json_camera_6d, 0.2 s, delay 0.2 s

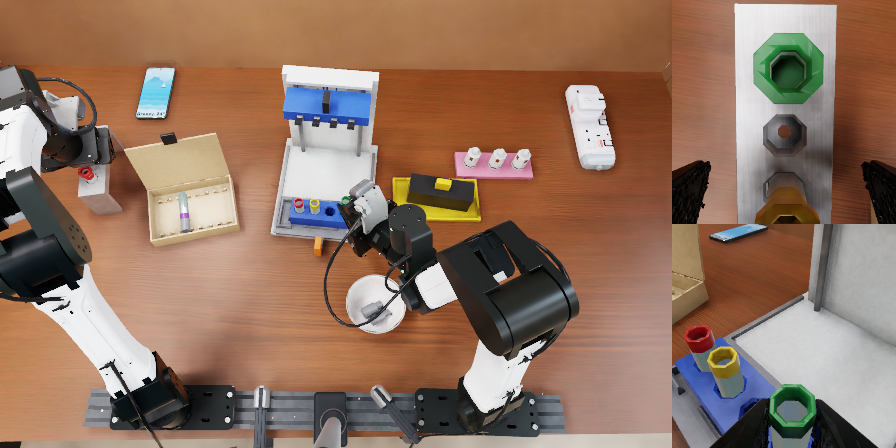R 21 -35 891, -60 -53 59, 77 -58 27, 17. L -477 -129 920, -5 8 100, 99 -15 6, 75. Camera 886, 0 -41 -91
{"right": {"position": [0.021, -0.035, 0.891], "rotation": [-0.199, -0.621, -0.758, 0.773, -0.575, 0.268], "gripper": 0.017}, "left": {"position": [-0.477, -0.129, 0.920], "rotation": [-0.152, -0.986, 0.071, 0.987, -0.148, 0.058], "gripper": 0.075}}

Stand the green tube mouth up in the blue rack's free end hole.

{"right": {"position": [0.022, -0.025, 0.911], "rotation": [-0.217, -0.641, -0.737, 0.774, -0.573, 0.270], "gripper": 0.000}, "left": {"position": [-0.478, -0.126, 0.942], "rotation": [-0.152, -0.986, 0.072, 0.987, -0.148, 0.057], "gripper": 0.075}}
